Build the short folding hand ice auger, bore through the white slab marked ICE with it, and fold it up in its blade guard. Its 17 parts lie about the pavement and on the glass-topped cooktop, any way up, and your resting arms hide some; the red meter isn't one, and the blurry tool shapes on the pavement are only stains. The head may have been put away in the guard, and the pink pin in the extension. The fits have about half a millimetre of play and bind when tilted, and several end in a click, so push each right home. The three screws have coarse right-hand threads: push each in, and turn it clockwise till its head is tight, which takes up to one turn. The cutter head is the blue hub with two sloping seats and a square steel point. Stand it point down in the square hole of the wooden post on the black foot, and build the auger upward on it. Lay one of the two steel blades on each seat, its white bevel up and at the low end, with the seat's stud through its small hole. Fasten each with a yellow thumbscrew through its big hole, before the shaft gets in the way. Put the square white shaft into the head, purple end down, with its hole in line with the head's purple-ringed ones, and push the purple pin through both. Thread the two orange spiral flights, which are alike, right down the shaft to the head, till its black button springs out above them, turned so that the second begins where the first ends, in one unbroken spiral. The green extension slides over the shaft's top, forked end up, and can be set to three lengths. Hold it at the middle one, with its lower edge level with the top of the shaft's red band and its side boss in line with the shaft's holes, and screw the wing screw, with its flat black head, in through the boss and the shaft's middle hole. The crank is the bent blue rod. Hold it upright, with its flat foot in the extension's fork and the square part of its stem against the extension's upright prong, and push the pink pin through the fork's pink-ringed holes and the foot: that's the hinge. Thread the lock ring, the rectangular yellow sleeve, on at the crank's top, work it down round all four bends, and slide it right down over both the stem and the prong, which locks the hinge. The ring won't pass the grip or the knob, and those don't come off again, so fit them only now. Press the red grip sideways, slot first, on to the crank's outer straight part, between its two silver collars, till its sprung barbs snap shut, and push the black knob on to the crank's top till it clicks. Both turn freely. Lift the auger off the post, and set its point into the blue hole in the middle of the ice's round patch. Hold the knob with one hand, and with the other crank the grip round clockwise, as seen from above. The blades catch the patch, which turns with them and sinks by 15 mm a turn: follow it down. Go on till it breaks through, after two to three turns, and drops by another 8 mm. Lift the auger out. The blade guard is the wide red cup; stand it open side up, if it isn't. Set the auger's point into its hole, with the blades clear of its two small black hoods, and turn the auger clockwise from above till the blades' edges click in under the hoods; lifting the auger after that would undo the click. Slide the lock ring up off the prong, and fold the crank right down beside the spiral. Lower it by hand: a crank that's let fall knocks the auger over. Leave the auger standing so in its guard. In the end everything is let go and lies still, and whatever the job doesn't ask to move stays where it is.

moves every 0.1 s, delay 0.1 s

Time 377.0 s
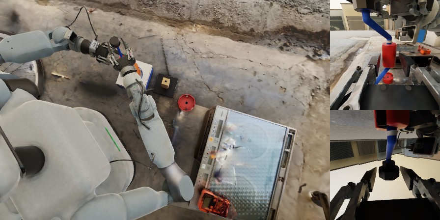C584 R447678345461501592408500461053e510690191 L454701329593498463463499407041e313661315

L501497501
L501497501
L501496501
L501497501
L501496501
L501496501
L502496501
L502496501
L502496501
L502496501
R505500490 L485496507
R510500480 L469497513
R511500475 L471492521500491506500
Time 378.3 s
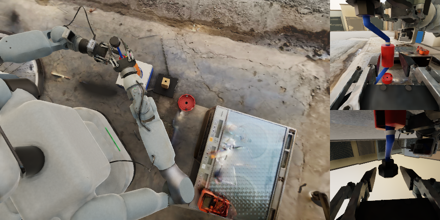C584 R448678342461501592408501461053e511689188 L450699330593497463463499407041e311660312

R509498475 L481481523500483513500
R503518466493500497500 L485471516501482514500
R498539458486501494500 L486469514501483514500
R493552461482501493500 L492480506501491508500
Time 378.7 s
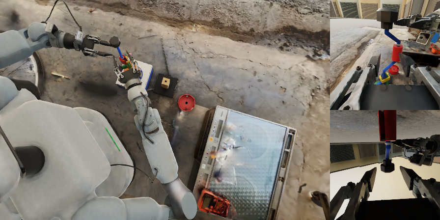C584 R452683330462509592408501462053e513686176 L441693340598514485486493401041e303651298

R492555468480501493500 L499489498
R494558484479502492500
R495561497478502492500
R495558515479501492500
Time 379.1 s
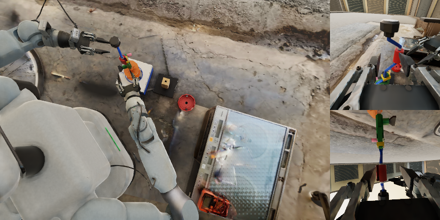C584 R451708319468540586406501465053e513684173 L440690340598518490491493401041e301646292

R499556527480501492500
R501550540482501493500
R503548546483502493500e506483582
R503527530490502496500e510479553
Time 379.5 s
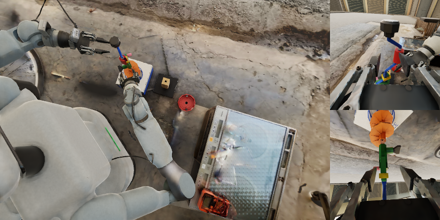C584 R449730330475566571406500466054e512688195 L440690340598518490491493401041e301646292

R507510510497500496500
R503503500
hold
hold
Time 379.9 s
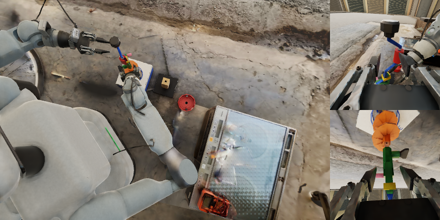C584 R451735335478570567406502467054e514683207 L440690340598518490491493401041e301646292

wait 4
R497507506500499500494
R495512511499499500494
R496510509499500500495e505486517
R498508508e509481516
R501508508
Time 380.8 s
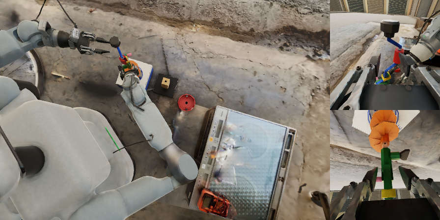C584 R449738338477571567406500466048e514681211 L440690340598518490491493401041e301646292

R499508507
R498504505e506485512
R498503504e508479513
R501504504
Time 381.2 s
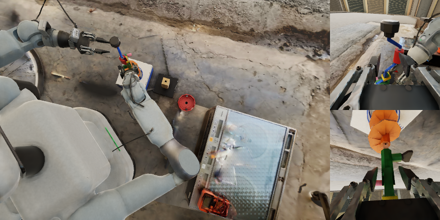C584 R448741341477571566406500467048e516676216 L440690340598518490491493401041e301646292

R500505504
R498505504e502489511
R497504505e503486512
R501502503
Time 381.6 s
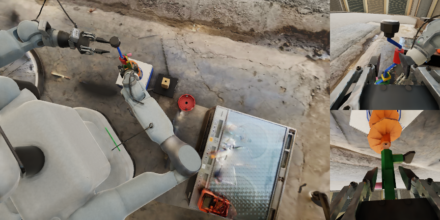C584 R448743342477571566406501466048e517672219 L440690340598518490491493401041e301646292

hold
hold
hold
hold
R500500500500500500460
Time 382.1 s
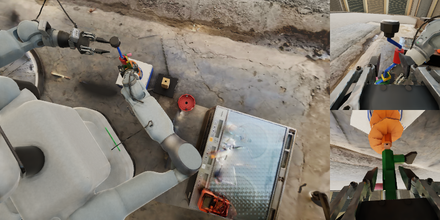C584 R448743343477571566406501466048e518670220 L440690340598518490491493401041e301646292

R500500500500500500460
R499500500500500500463
R500500500500500500474
R500500500500500500474
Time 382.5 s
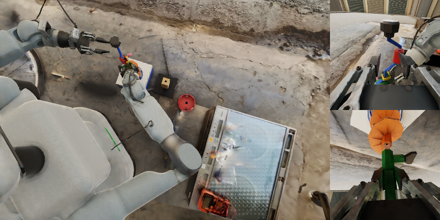C584 R448743343477571566406501466026e518670221 L440690340598518490491493401041e301646292

R499500500500500500474
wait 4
R500493500
R500486500
R500480502
R500476504e508478506
